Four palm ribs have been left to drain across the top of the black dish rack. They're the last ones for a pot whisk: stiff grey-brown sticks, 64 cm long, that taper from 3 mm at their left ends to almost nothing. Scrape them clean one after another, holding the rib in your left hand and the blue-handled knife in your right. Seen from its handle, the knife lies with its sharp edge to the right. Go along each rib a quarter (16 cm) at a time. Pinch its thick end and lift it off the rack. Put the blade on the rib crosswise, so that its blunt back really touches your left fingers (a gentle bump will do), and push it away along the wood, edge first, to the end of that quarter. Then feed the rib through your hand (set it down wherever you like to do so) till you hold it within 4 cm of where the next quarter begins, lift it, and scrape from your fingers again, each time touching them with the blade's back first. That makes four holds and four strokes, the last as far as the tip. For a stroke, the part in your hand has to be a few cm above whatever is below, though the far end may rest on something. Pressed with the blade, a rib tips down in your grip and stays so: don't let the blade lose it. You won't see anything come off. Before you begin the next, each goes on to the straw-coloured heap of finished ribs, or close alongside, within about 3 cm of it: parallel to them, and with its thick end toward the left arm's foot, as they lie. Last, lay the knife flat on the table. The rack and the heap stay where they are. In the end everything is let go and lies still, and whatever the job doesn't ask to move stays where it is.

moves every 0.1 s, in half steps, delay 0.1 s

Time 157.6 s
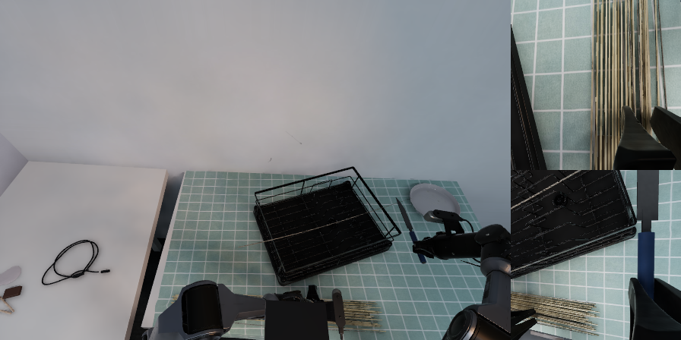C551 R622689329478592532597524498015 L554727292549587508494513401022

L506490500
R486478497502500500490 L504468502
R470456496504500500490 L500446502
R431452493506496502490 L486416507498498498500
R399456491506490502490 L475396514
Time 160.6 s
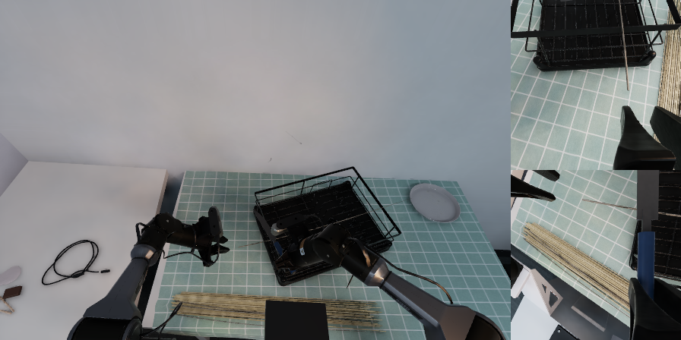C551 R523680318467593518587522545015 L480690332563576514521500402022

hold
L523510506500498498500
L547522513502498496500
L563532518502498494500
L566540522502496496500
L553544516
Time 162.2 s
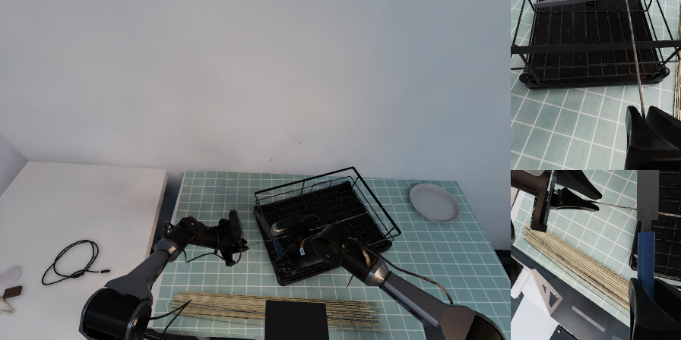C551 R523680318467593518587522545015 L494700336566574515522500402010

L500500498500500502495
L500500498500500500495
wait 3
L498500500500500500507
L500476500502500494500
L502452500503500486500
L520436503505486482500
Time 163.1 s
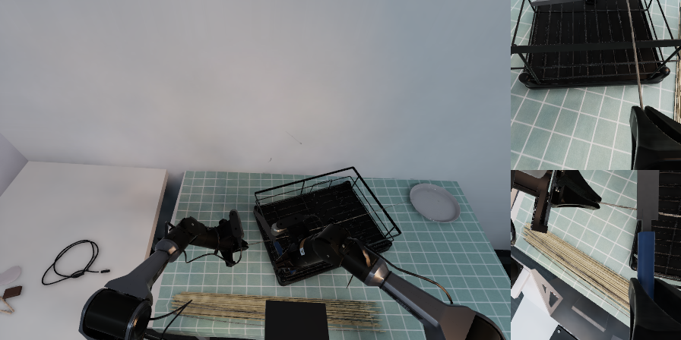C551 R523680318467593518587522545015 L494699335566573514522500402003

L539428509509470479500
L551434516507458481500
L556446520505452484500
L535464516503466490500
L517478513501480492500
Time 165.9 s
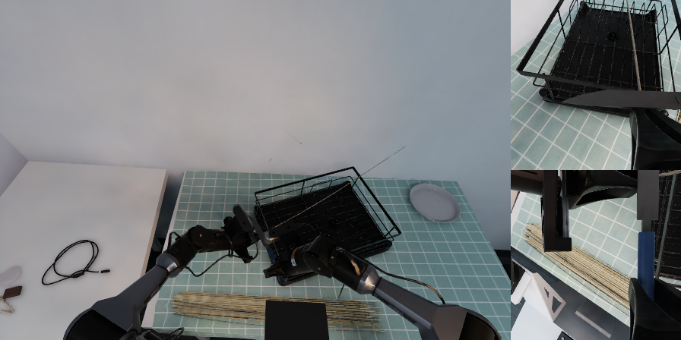C551 R518685315467592520587522543015 L503687337568565535545501411003

R528504534
R539504543
R551502543494500496490
R559500538492500495490
R564500534490500495490
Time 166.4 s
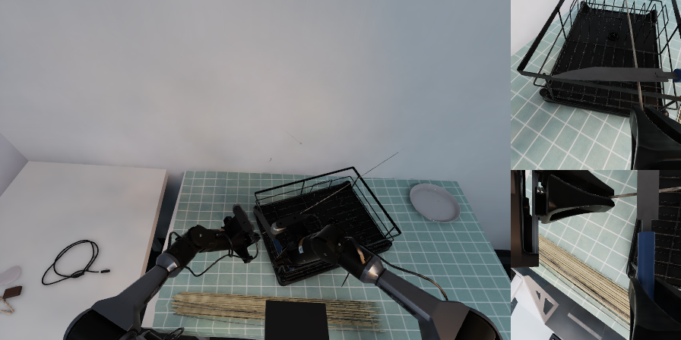C551 R524685323467592520586521545015 L503687337567565535545501411003

R566502529490498495490
R566506529490498497490
R566510527492498497490
R566512527492498499490
R564514528494498498490
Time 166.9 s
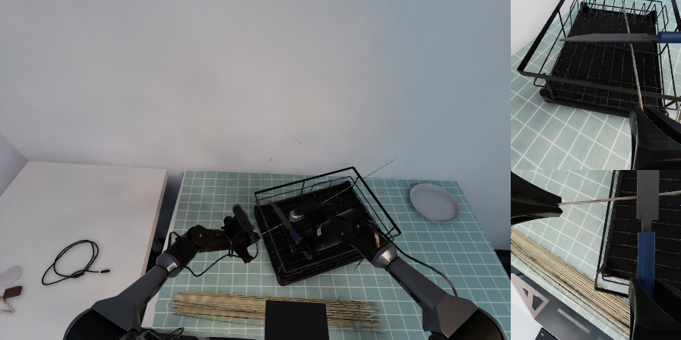C551 R537684331469593518587521545015 L503687337568565535546500411003

R558518524494498498490
R552520520494498500490
R533516508494498500490
R518512499494498500490
R506508494494498500490
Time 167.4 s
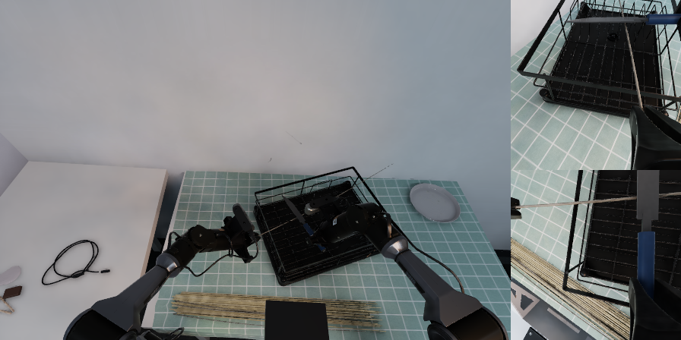C551 R547686336469593517587521545015 L503687337568565535546500411003

R504506494494500500490
R504506494494500500490
R502506494494500500490
R502506494494500500490
R502506494
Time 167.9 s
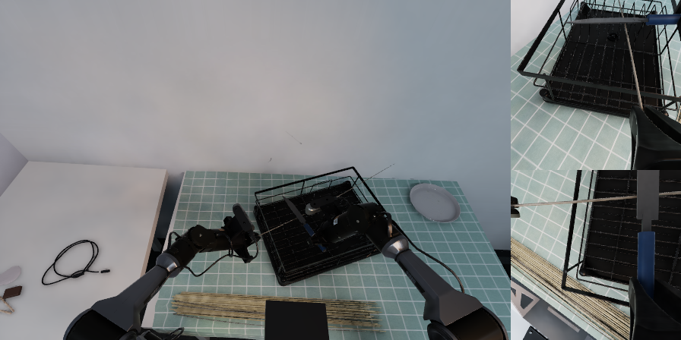C551 R548687336469593517587521545015 L503687337568565535546500411003

R502504496
hold
hold
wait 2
R509484487500504500490 L487514483502514498500
R518466477502508502490 L472530468502528496500
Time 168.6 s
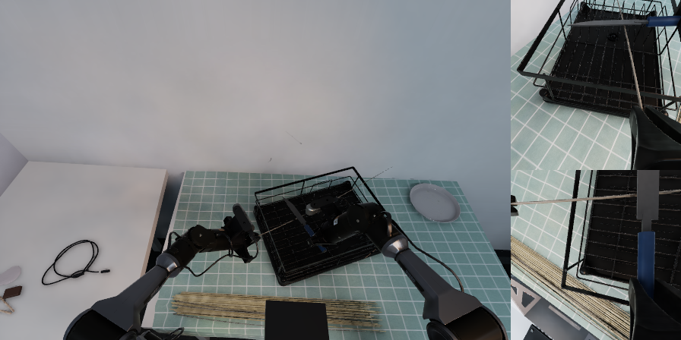C551 R548687336469594515587522544015 L503687337568565535545501411003

R526456436504520502490 L465544454502538494500
R532448408510532503490 L464552450501540492500
R529452404512534503490 L477558461500528494500
R524460412512530501490 L488564477498516496500
R515470451510520501490 L495546488494506498500
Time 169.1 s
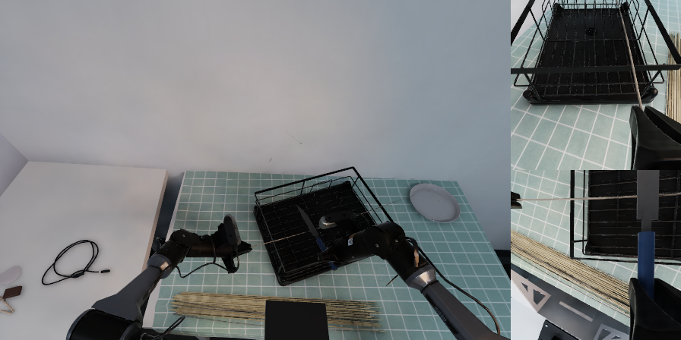C551 R553681320471594519592523531015 L497694331576561522526503403003

R509480479508510501490 L497530492494502500500
R504486498508504501490 L497518492494500500514
R502488504508502501490 L497516492494500500514
R500488504508502501490 L497516492494500500508
R500486506508502501490 L497516492494500500500
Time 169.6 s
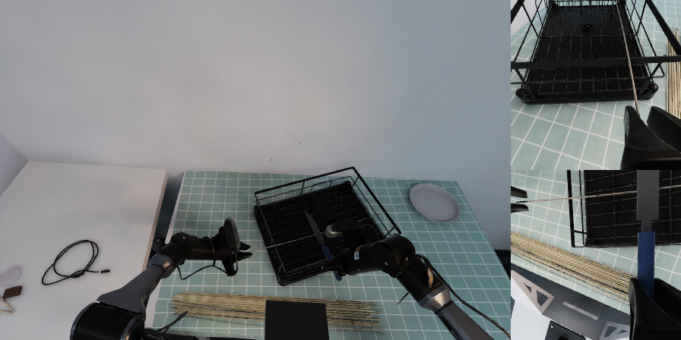C551 R555680314472593522594522525015 L497697330577561521524503403016

R500488506506500502490 L498512494
R498492506 L500508496
R498494506 L516486503
R498494504 L533464508
R498496504 L568462519496498506507
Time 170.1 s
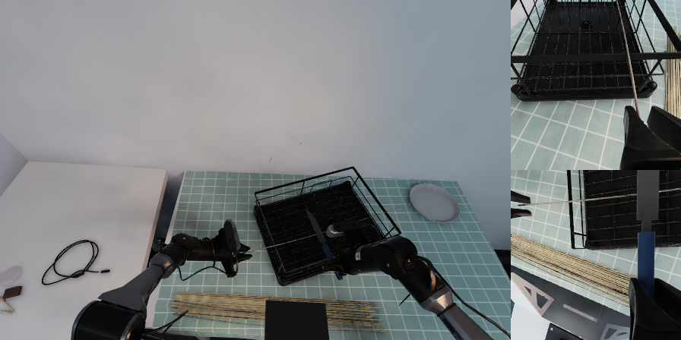C551 R555679315472593524594522525015 L498698330577561520525500403016

R498496502 L594468528497498514507
L617484538496496522512
L627494543496494528509
L609506539498494524508
L584512532501494518500
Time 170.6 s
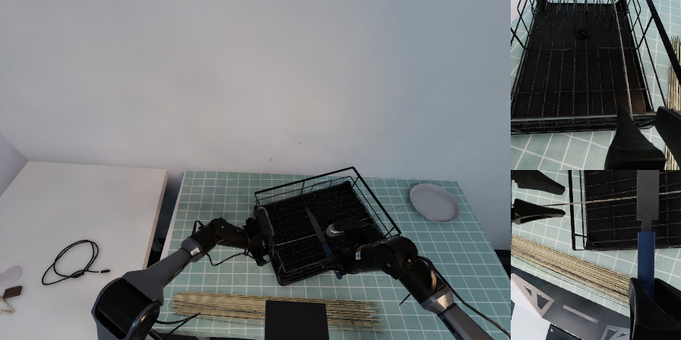C551 R555678315471593525594522525015 L519694335569570515524498403031

L552524524505496510500
L535532520506498504500
L521520515506498502495
L515504511506500500495
L511490507506500498494
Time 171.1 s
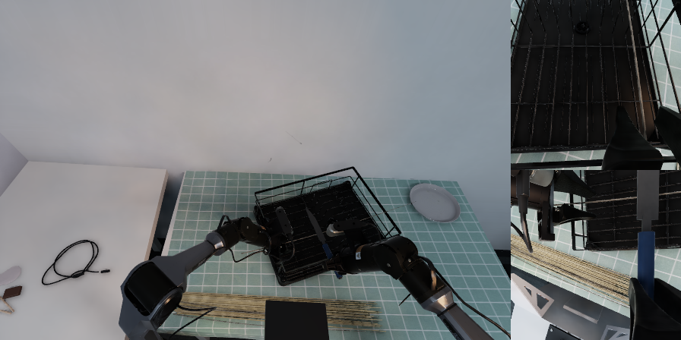C551 R555678315471593525594522525015 L527701338564576515525498403031

L509486507506500498494
L509486507506498498494
L509486507506498498494
L508488505506500498500
L504490504
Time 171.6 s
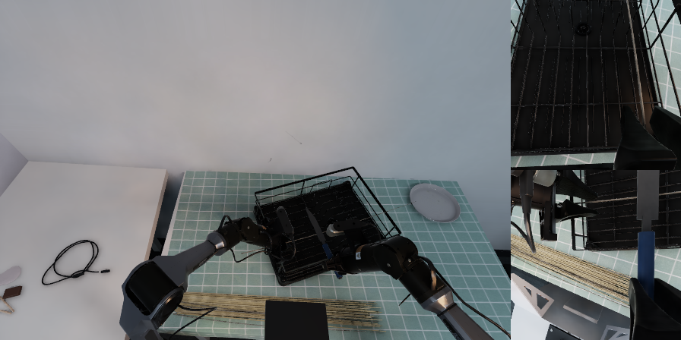C551 R555678315471593525594522525015 L528701338564575516526498403021

L502494502
hold
hold
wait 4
L500498500500500500495
L500498500500500500495
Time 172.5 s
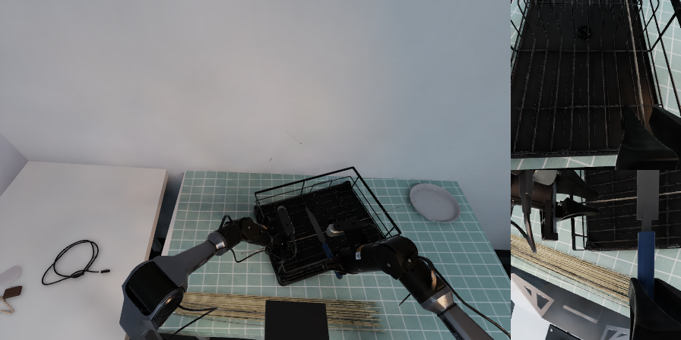C551 R555678315471593525594522525015 L529700339564575517526499403019

L500498500500500500494
L500500500500500500494
L498500500500500500495
L498500500500500500495
L500500500500500500495
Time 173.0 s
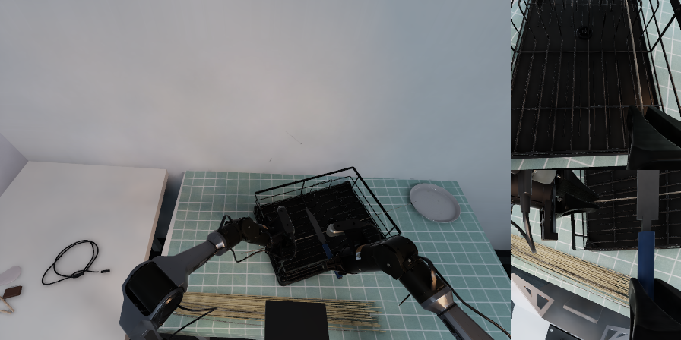C551 R555678315471593525594522525015 L529700339564575517526500403007

L500502500500500500495
hold
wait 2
R480504503 L500476500501500492507
R458508505 L500450500503498486500
R442514508 L500430500505498482500
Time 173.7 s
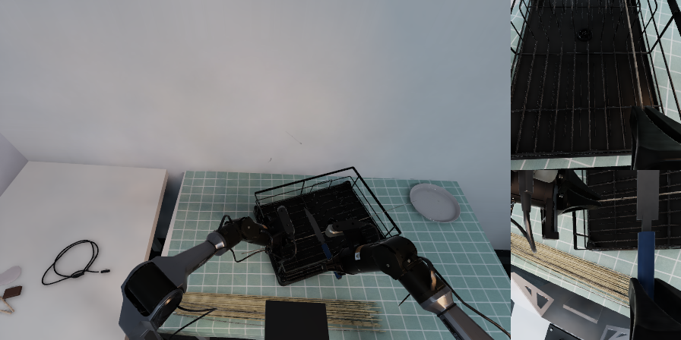C551 R554678315471593525594522526015 L529699339565574517525500403003

R439518510500504498490 L498424498503498480500
R461514511 L498450498499500486500
R481508509 L498472500497500492500
R494504506 L498490500
R498504506 L498496500
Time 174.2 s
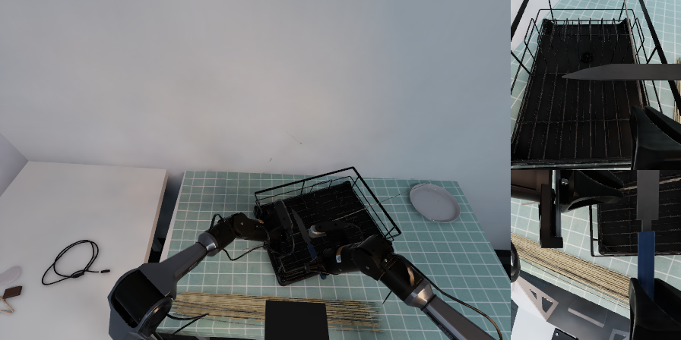C551 R545680315472593524594522526015 L530688339572566520526501403003

R498504506
R498504504 L498496500
R498504504
hold
hold
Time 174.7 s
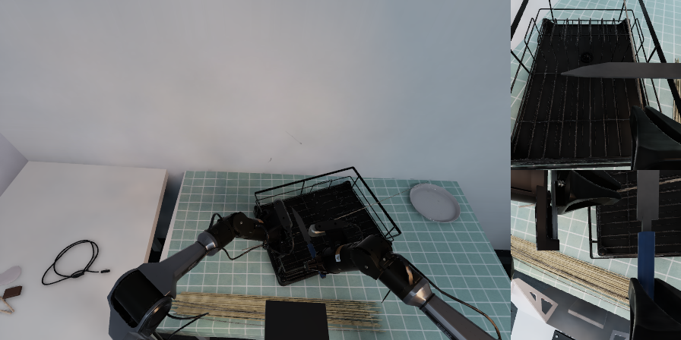C551 R545680316472593525594521526015 L529688339572566520526500403003

hold
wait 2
R496518494
R489536491
R485540489
R483532489
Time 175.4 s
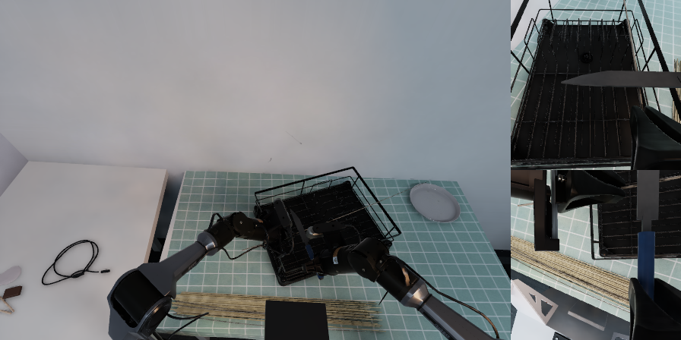C551 R543683316472593525594521526015 L529687339572566520526500403003

R475520490
R471514488
R481512489
R491510493
R513508507
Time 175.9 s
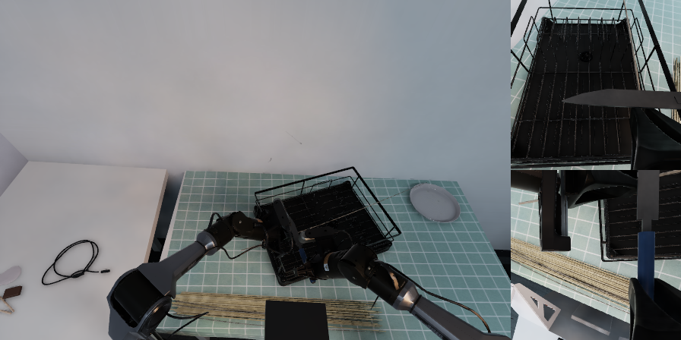C551 R539685315472592527595522524015 L529688339572566519526499403003

R527506520
R546506531
R559504536
R570504531494498500490
R578506525492498499490
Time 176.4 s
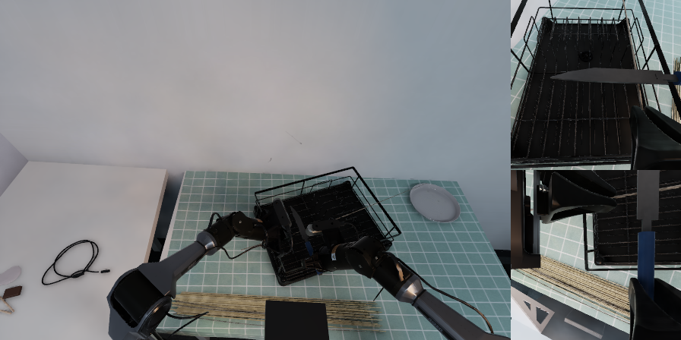C551 R545685321472592528594521526015 L529688339572566519526499403003

R581508518490498499490
R581512514490498499490
R581516512492498501490
R579518513492498501490
R579524513492496501490
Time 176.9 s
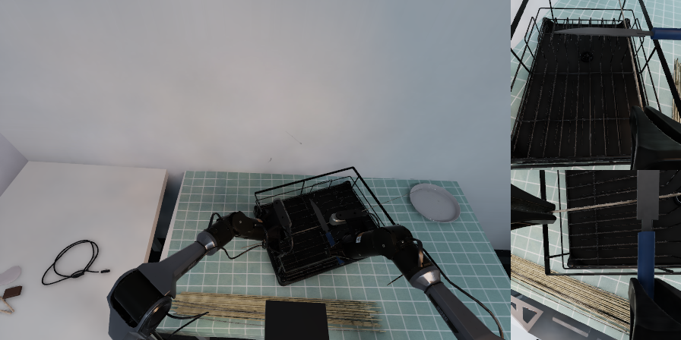C551 R560685327473592527594521525015 L529687339572566519526500403003

R577528511492496501490
R571528509492496503490
R563526506492498503490
R536520500494498504490
R514512493494498504490
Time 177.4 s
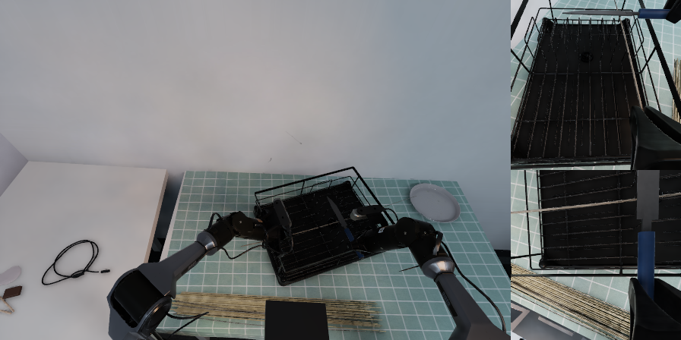C551 R577689332473593526595520526015 L529687339572566519526500403003

R499508488494498504490
R497506488494498504490
R497506488494500504490
R497508488494500504490
R497506488494500502490
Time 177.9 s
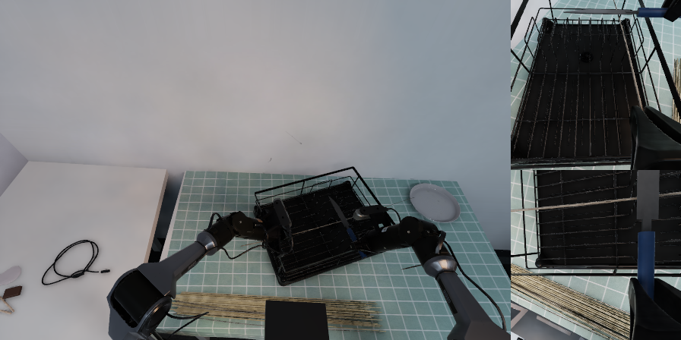C551 R579690333473593526594521526015 L529687339572566519526500403003

R497506490
R498504494
hold
hold
hold
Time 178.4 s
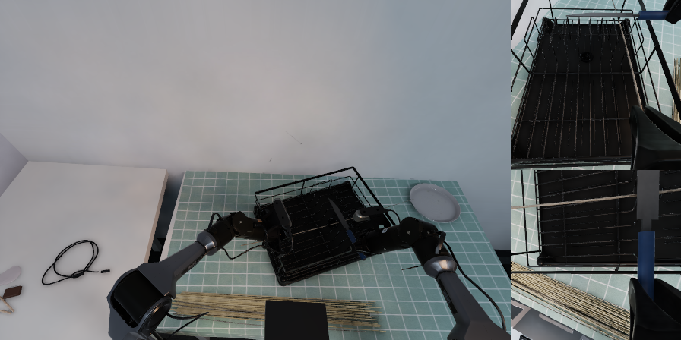C551 R578690332472593524594522526015 L529687339572566519526500403003

R508484497 L494518494502502494500
R514468497500502502490 L485538491503502490500
R525448478506510502490 L481552491503502492500
R530430464512516503490 L480558495
R527428460516518503490 L484558499498498506500
R523440462512516503490 L486560501495498514500
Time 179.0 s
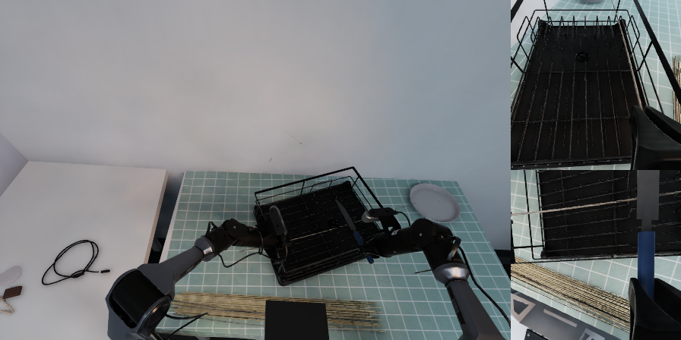C551 R582684327472593525595523522015 L528693337576562520524501403003

R512462477508510501490 L490548501493498515500
R507478491506506502490 L490538499495498510500
R502486500506504502490 L494528498494500506514
R502488502506504500490 L496524496496502506514
R502488502506504500490 L496524494496502506508
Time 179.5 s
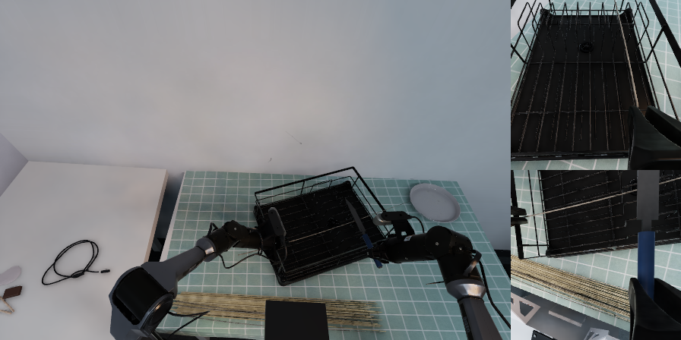C551 R584680323472592528595524518015 L526697338573565521526502403011

R502488504506502500490 L496522496496502504500
R502490504 L496518496
R502492504 L498512496
R500494504 L510490501
R500496504 L526470506
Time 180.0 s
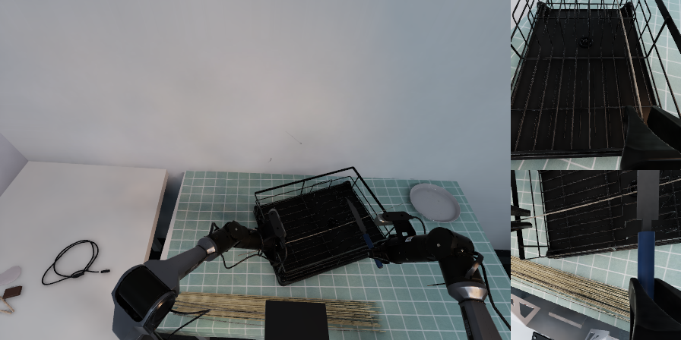C551 R584679322472591529596524517015 L526699338572566520526501403016

R500496504 L555462516498498502505
R500496504 L578462521498498504505
R500498504 L606476529497496508513
R500498504 L625486537495496512511
L629492537495494512514
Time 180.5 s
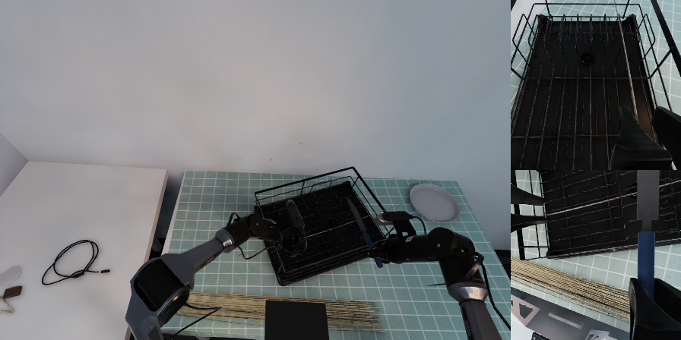C551 R584678323472591530596524517015 L541694343570569520527501404027

L621496536495494512509
L590504528497496510508
L566510522497496508500
L539522511
L526530506
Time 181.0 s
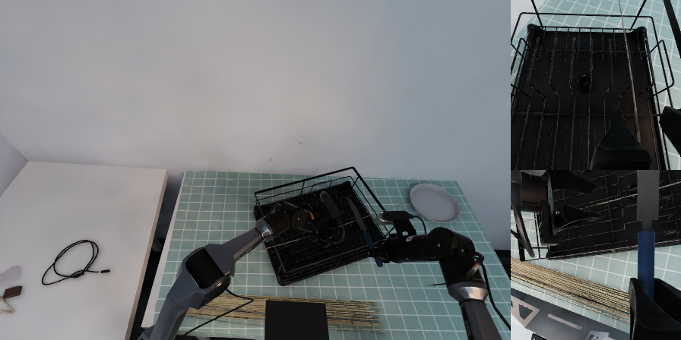C551 R584678323472591530596524517015 L561697349564575519529500404042

L514520501500500500495
L510504501502500498495
L508488503504500496494
L508486503504500496494
L508486501504500496494
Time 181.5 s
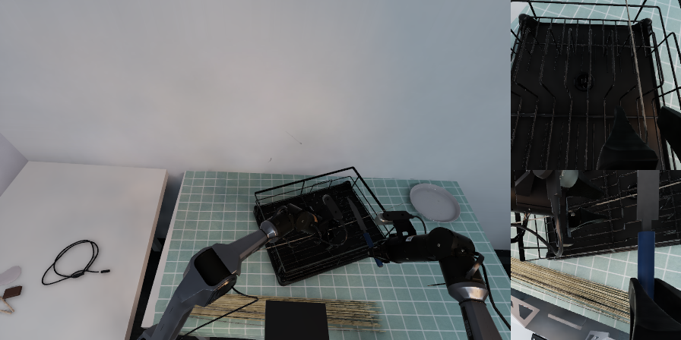C551 R584678323472591530596524517015 L563702349562576518529499404035

L508486501504500496494
L506488502504500496494
L504488502502500498494
L502490502502500498494
L500494500500500498494
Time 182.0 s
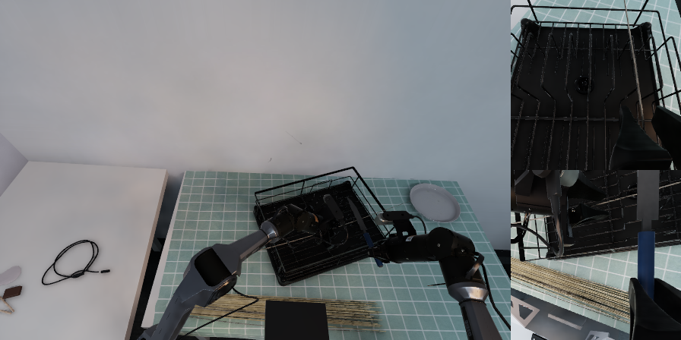C551 R584678323472591530596524517015 L564700350563575520530500404024

hold
hold
hold
hold
hold
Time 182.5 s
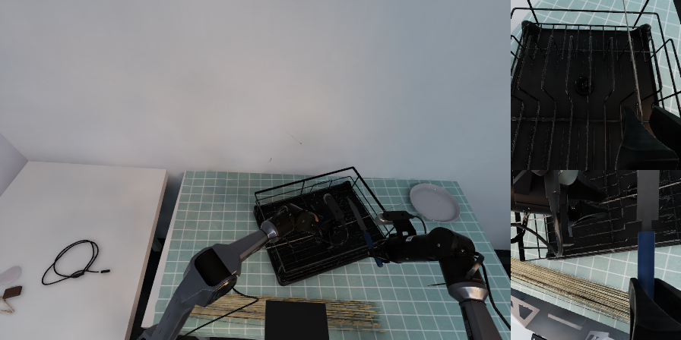C551 R584678323472591530596524517015 L564700350563575519529500404020

hold
hold
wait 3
L500500502500500500495
L500500502500500502495
L500500502500500500494
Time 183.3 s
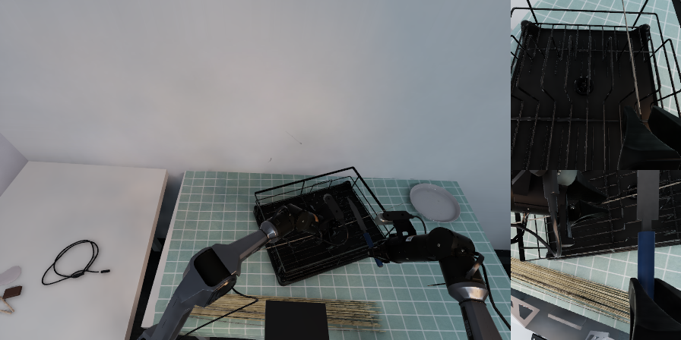C551 R584678323472591530596524517015 L564700349563575519529500404017

L500500502500500500494
L500500500500500502495
L500500500500500502495
L500500500500500500495
hold
